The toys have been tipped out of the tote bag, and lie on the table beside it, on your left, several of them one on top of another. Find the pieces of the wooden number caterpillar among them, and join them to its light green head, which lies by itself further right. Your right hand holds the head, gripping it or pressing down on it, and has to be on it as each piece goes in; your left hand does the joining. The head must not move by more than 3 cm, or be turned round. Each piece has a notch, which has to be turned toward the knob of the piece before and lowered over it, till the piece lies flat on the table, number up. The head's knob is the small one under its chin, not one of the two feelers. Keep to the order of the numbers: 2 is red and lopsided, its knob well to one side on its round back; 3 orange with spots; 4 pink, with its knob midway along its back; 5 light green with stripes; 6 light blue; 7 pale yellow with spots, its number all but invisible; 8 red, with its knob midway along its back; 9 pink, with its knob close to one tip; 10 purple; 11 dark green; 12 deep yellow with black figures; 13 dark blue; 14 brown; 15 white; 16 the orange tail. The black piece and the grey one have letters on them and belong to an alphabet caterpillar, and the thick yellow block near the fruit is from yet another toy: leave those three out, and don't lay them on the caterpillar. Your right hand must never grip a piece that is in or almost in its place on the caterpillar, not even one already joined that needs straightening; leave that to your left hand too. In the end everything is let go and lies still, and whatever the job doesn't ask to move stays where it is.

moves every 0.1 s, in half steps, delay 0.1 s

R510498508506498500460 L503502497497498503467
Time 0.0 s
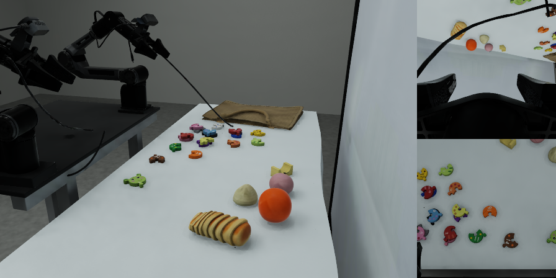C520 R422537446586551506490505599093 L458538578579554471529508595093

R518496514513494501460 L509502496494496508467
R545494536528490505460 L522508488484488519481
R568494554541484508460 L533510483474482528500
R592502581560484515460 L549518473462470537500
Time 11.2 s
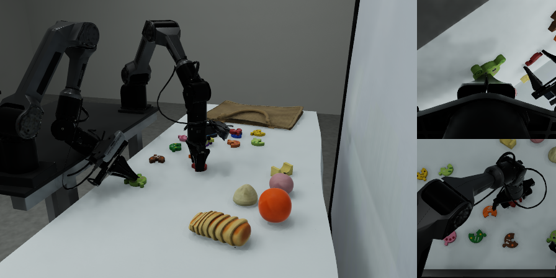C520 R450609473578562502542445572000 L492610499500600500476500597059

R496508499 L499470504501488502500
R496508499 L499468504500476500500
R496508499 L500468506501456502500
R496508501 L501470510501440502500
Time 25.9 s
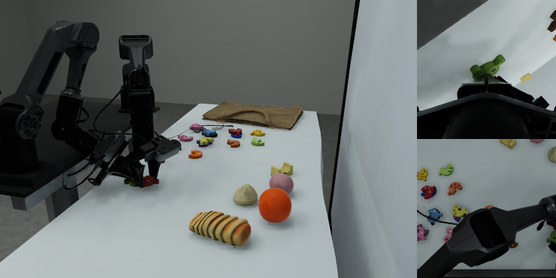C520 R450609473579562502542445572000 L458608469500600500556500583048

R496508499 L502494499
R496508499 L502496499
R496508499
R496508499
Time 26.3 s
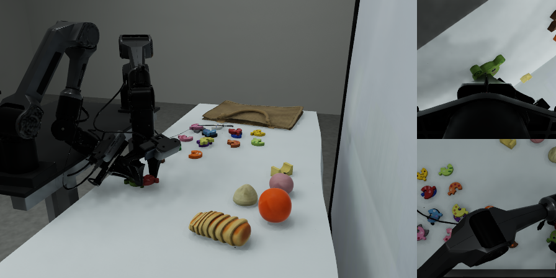C520 R450609473579562502542445572000 L458608468500600499556500583048

R496508499
R496508499 L498500501
R496508499 L496502499
R496508499 L496504499
R496508499 L496506501
R496508499 L496508501
R496508499 L496508501
R496508499 L496510501
R496508499 L496512501
R496508499 L496512501
R496508499 L497514503
R496508499 L497514503
R496508499 L495514503
R496508499 L497514503
R496508499 L496516501
R495508497 L496514499
R495508497 L498508499
R496508499 L499506496
R496508499 L499506498
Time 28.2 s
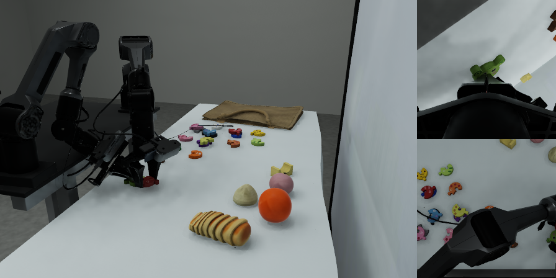C520 R450609473579562502542445572000 L458609468500600500557500583048

R496508499 L498506499
R496508499 L498506499
R496508499 L498506499
R496508499 L498508501
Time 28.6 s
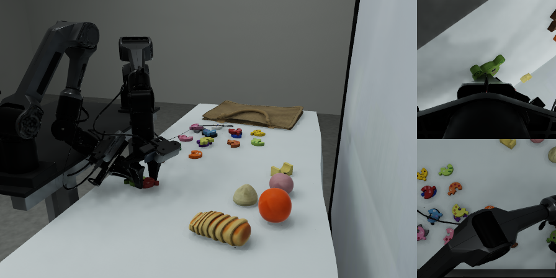C520 R450609473579562502542445572000 L458609467500600499557501582048

R496508499 L498506501
R496508499 L499506502
R496508499 L499504502
R496508499 L499504502
R496508499 L499504502
R496508499 L499504502
R496508499 L499504502
R496508499
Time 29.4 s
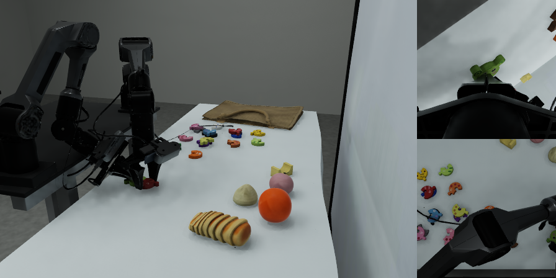C520 R450609473579562502542445572000 L458610468500600500557500582048

R496508499
R496508499
R496508499
R496508499
R496508499
R496508499 L500504500
R496508499 L500508500
R496508499 L500508500
R496508499 L500508500
R496508499 L500506500500500500514
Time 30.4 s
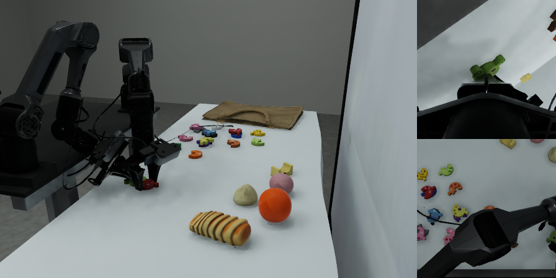C520 R450609473579562502542445572000 L458611468500600500557500582048

R496508499 L500506500500500500508
R496508499 L500504500500500500505
R496508499
R496508499
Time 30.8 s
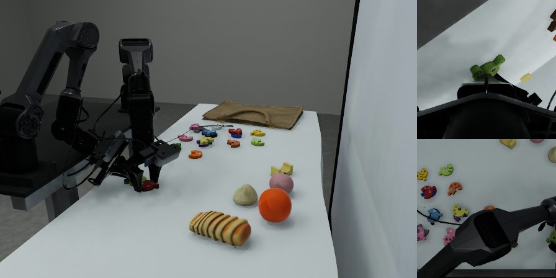C520 R450609473579562502542445572000 L458611468500600501557499582055

R496508499
R496508499
R496508499 L499484498
R496508499 L500468500
R495508497 L509456510500496500500
R496508499 L519444518498492501500
R496508499 L539448548500480500518
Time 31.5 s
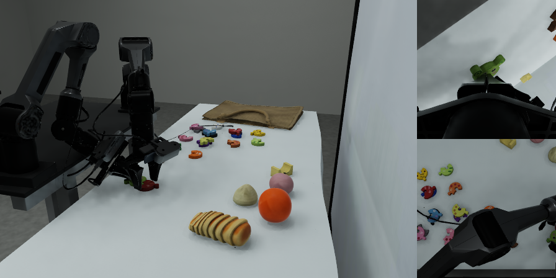C520 R450609473579562502542445572000 L458607468500600498556501583055

R496508499 L557458574502470501518
R496508499 L583476602502458501509
R496508499 L599488615500452500500
R496508499 L605494625498450499500
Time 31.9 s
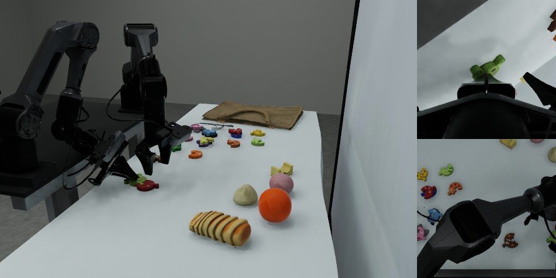C520 R450609473579562502542445572000 L468602483499600501539499592073

R496508499 L609496631498450499500
R496508499 L609496631498452499500
R495508497 L609496631499452498500
R496508499 L607494633499452498500
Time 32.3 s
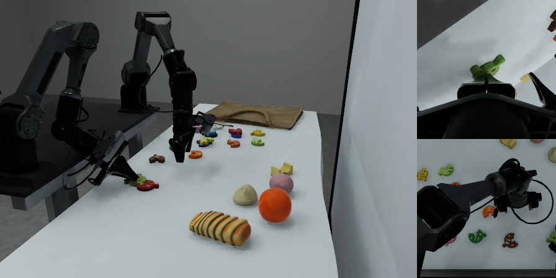C520 R450609473579562502542445572000 L486602505499600501511499599073

R496508499 L606494633499452498500
R496508499 L604494636499454498500
R496508499 L604494636499456498500
R496508499 L598494629499456498500
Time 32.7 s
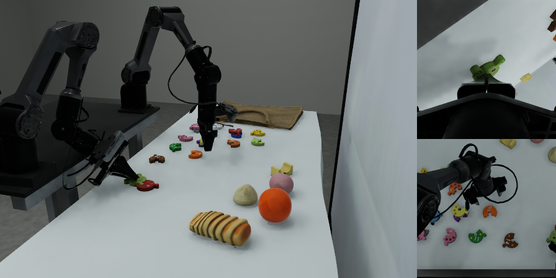C520 R450609473579562502542445572000 L503602526499600501482499598073

R496508499 L590494623499456498500
R496508499 L573496605501462498500
R496508499 L560496586502468499500
R496508499 L546502556499478498500
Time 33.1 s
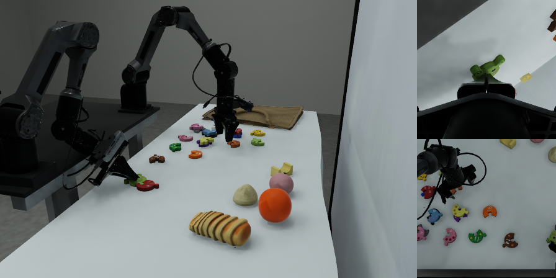C520 R450609473579562502542445572000 L516602544499600500459500591073

R496508499 L534512541500484500500
R495508497 L521522524500492500500
R495508497 L516526514
R496508499 L515520509
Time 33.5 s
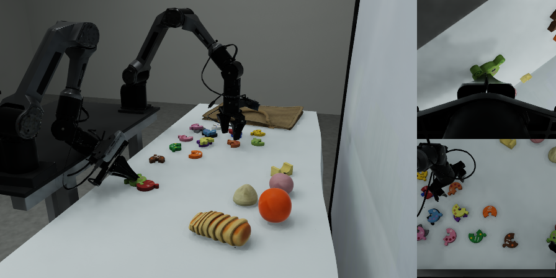C520 R450609473579562502542445572000 L520605549499600500454499589073

R496508499 L512514507
R496508499 L510506506
R496508499 L507502504
R496508499 L507500504
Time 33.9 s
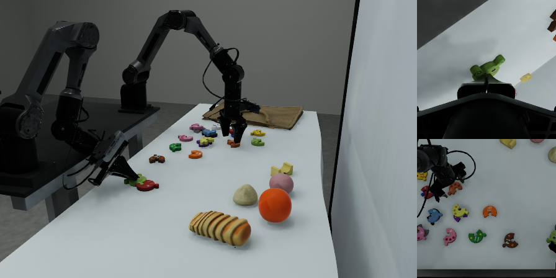C520 R450609473579562502542445572000 L520607549499600500453499588073

R496508499 L507500504
R496508499 L507500504
R496508499 L507500504
R496508499 L505498505
R496508499 L503498503
R496508499
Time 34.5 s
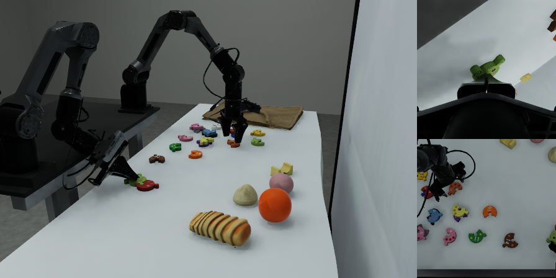C520 R450609473579562502542445572000 L521607549499600500453500588073

R496508499
R496508499
R496508499
R496508499
R496508501 L502508499
R496508501 L502516499
R496508499 L502524499
R496508499 L500526500
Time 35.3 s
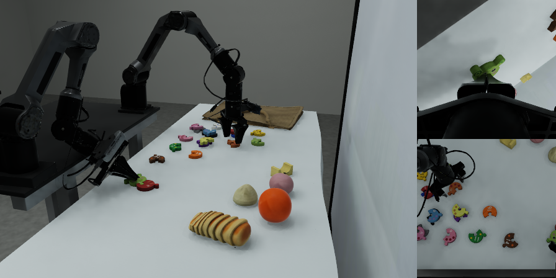C520 R450609473579562502542445572000 L521609549500600500453500588073

R496508499 L500520500
R496508499 L500516500
R496508499 L498510501502500501460
R496508499 L498506501502500501460
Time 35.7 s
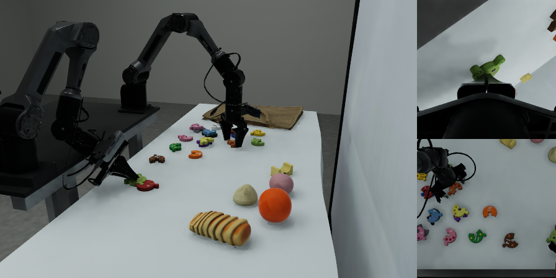C520 R450609473579562502542445572000 L521611549500600500453500588060

R496508499 L498504501500500500460
R496508499 L497502503501500502460
R496508499 L497502503501500502460
R496508499 L496486501
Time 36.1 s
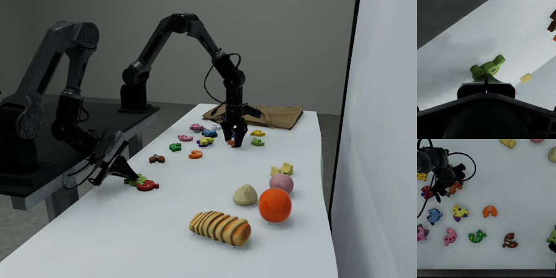C520 R450609473579562502542445572000 L521611549500600500453500588060

R495508497 L494468502
R495508497 L487456489
R496508499 L482446478500502500490
R496508499 L461450448500508500490
R496508499 L441456425501512502490
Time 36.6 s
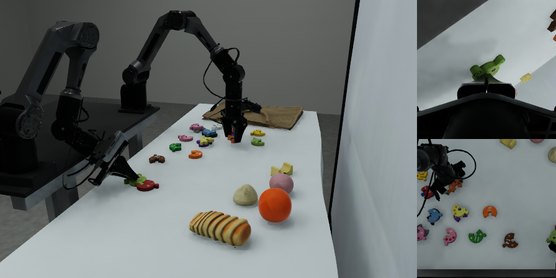C520 R450609473579562502542445572000 L520605546501600500455501589060

R496508499 L414472394501514504490
R496508499 L398484378501514504490
R496508499 L388492366501514504490
R496508499 L385494361501514504490
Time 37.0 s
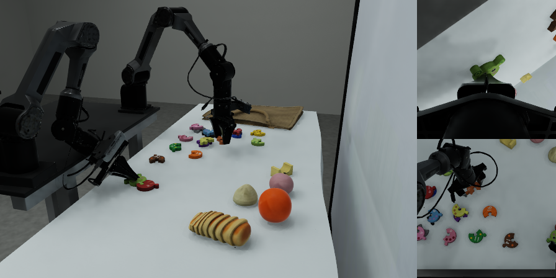C520 R450609473579562502542445572000 L504601523501600500465501594060

R496508499 L386494358501514504490
R496508499 L390496357501514502490
R496508499 L390496359501514502490
R496508499 L389496360503514503490
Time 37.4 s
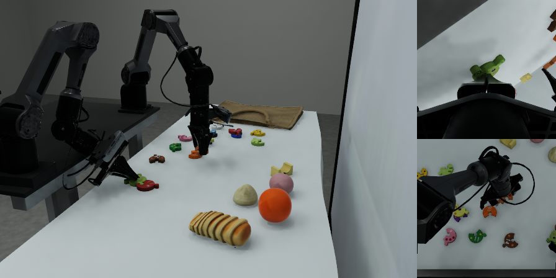C520 R450609473579562502542445572000 L487601499501600499475501597060

R496508499 L395496368503514503490
R496508499 L400494380503512503490
R496508499 L416494402503510503490
R496508499 L430496421503508503490
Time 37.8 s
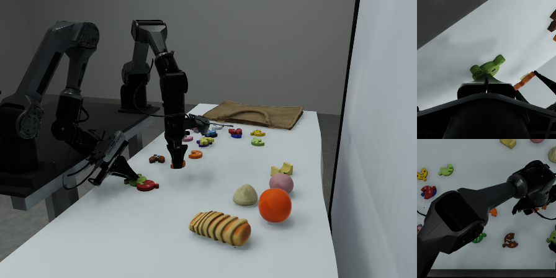C520 R450609473579562502542445572000 L474601480501600499483501598060

R496508499 L449504449503506503490
R496508499 L463510468
R496508499 L475516484
R496508499 L481520492
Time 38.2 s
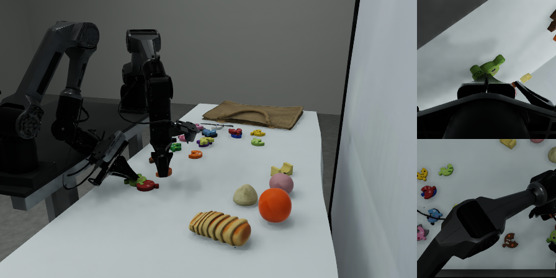C520 R450609473579562502542445572000 L469603472501600500486500599060

R496508499 L486520495
R496508499 L488518493
R496508499 L489512490
R496508499 L489510490
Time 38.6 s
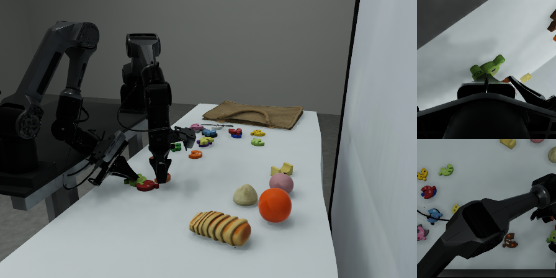C520 R450609473579562502542445572000 L468607472500600501486499599060

R496508499 L490504492
R496508499 L490500494
R496508499 L490496494
R496508499 L490496494
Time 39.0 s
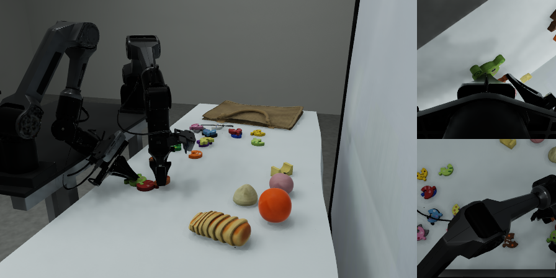C520 R450609473579562502542445572000 L467608472500600502485498599060

R496508499 L491496496
R495508497 L490496494
R495508497 L493496496
R496508499 L495496497
R496508499 L498496499
R496508499
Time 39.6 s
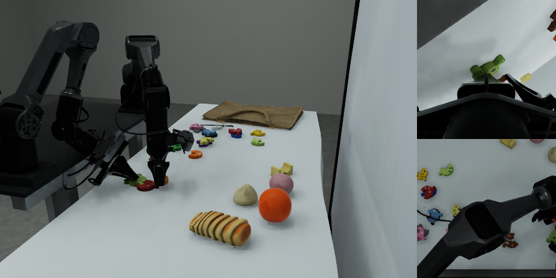C520 R450609473579562502542445572000 L467608471499600501485499599060

R496508499
R496508499
R496508499
R496508499 L499498498498502499490
R496508499 L497498497
R496508499 L498498499
R496508499
R496508499 L499504504
R496508501 L499506504
